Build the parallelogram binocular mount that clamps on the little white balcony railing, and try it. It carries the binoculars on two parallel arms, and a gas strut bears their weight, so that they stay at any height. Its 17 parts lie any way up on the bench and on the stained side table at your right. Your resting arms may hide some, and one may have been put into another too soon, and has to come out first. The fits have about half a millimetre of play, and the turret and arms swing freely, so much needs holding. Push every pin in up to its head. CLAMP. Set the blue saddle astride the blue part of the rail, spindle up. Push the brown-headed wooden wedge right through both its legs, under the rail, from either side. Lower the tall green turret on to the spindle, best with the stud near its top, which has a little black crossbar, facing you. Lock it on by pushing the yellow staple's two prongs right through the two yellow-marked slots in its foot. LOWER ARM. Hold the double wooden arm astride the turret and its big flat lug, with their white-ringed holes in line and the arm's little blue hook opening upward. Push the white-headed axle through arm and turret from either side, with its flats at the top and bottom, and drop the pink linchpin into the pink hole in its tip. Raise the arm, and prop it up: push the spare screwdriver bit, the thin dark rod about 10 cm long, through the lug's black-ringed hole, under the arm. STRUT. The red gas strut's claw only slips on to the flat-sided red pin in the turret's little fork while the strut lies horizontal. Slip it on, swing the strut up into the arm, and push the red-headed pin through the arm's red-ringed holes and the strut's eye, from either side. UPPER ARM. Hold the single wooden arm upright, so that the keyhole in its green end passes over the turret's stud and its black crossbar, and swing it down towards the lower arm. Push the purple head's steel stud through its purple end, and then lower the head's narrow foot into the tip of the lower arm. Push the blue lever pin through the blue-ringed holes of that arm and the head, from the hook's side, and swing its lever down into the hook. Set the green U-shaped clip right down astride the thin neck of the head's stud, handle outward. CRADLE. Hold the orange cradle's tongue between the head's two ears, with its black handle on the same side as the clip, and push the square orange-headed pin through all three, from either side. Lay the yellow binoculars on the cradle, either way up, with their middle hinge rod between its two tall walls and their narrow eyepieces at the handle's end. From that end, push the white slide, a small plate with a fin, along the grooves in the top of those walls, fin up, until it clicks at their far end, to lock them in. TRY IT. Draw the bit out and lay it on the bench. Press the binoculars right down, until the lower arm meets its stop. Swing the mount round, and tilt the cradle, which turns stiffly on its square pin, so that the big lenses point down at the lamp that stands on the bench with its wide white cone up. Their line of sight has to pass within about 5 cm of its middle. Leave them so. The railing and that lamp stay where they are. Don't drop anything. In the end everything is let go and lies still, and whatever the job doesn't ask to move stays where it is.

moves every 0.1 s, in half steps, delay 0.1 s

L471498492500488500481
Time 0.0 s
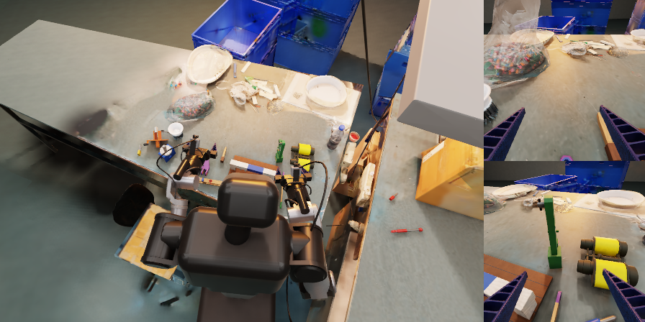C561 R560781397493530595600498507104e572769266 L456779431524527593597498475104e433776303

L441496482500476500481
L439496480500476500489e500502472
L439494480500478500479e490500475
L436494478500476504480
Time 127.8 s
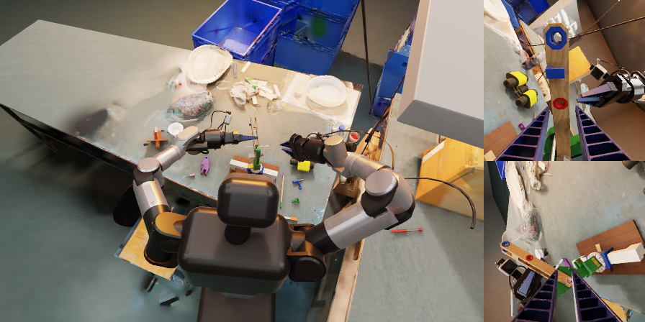C561 R546748404450564558540577450021e600664313 L520749416599502513508413451037e415727356

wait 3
L470500496
L439500492
L444500496
L449506489504504506500
L439514484509506509500
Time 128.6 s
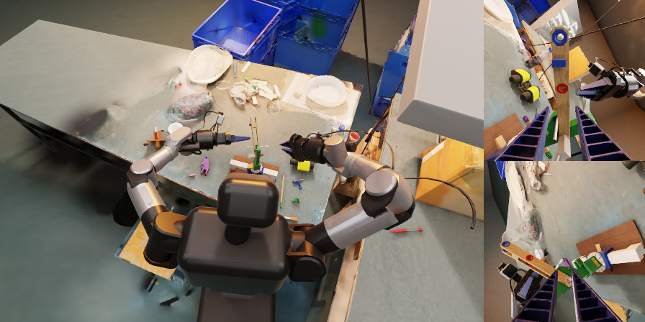C561 R546748404450564558540577450021e600664313 L510749415599503513509414450037e409726354

L437518490509504511500
L443526486511506517500
L441532484516510523500
L451524485513510519500
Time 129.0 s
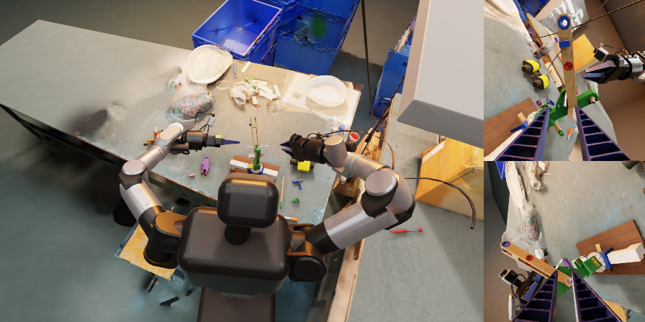C561 R546748404450564558540577450021e600664313 L498753412599513509515419443037e404722351

L449524489515508519500
L441530486517510521500
L449526487513508519500
L449526487513508519500
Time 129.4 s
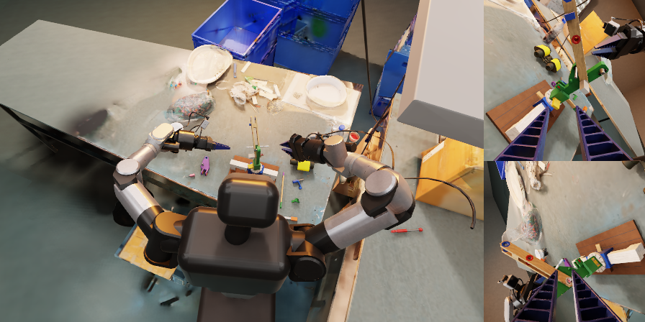C561 R546748404450564558540577450021e600664313 L487759409596527504522429434037e400717349

L443528484515510521500
L451526487513508519500
L451524485513510519495
L443528482515512521495
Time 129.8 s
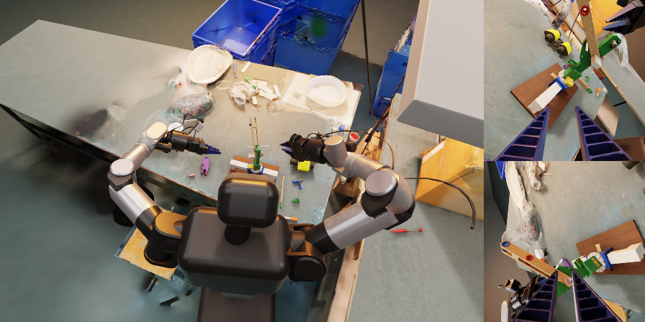C561 R546748404450564558540577450021e600664313 L476765406592540501528440425037e396714347

L449524487513508519500
L451526485513508519500
L445530484517510521500
L451526487513508519500
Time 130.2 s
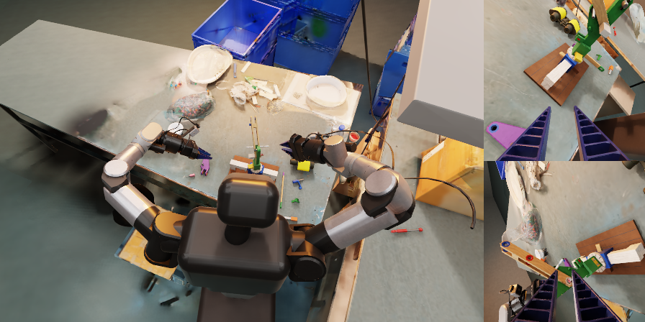C561 R546748404450564558540577450021e600664313 L465771403585553500530453417033e393710344

L451526485513508519500
L443528484518510523500
L449524485513508519500
L453524485513510517500
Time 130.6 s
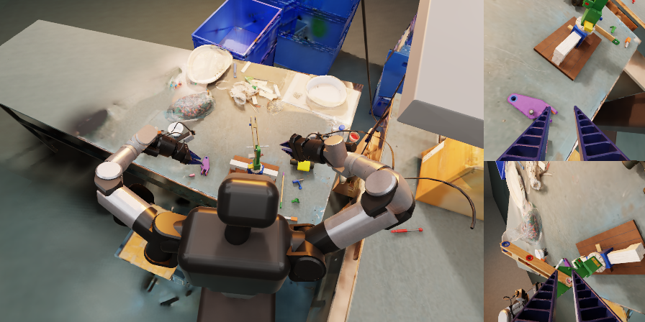C561 R546748404450564558540577450021e600664313 L453777400576566502531467411033e389706340

L443530486515510521500
L449526485513508519500
L451528483513510519500
L449530483513510521500
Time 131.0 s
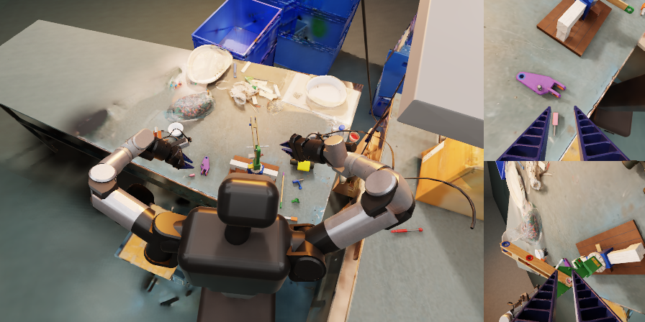C561 R546748404450564558540577450021e600664313 L443783397566575504528481406033e386702336

L451526485511508519500
L473514490507504510500
L477512491505502508500
L473514492507504510500
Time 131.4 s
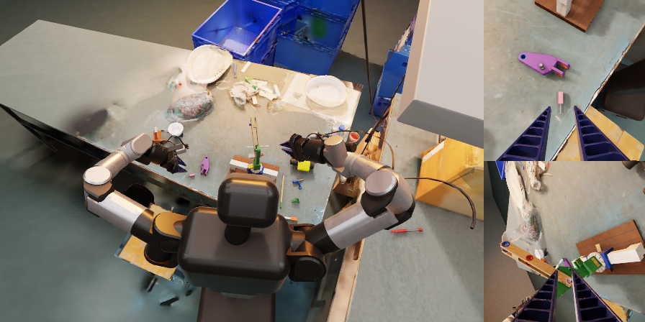C561 R546748404450564558540577450021e600664313 L435787395557582507526491404033e384700332

L475514492507504510500
L480512493505504508500
L484510495504504506500
L484508495504502504500
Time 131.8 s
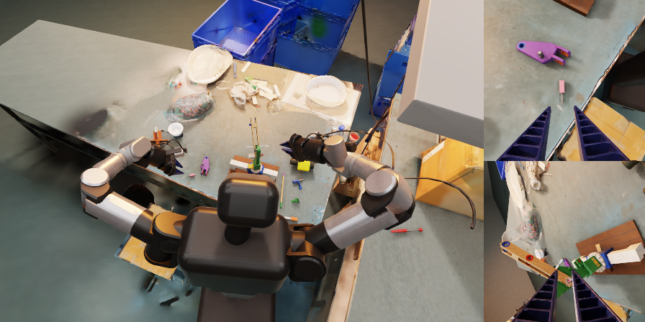C561 R546748404450564558540577450021e600664313 L430789394553585509523496403033e383699330

L486508495502502504500
L486508495502502506500
L486508495504502506500
L492504497
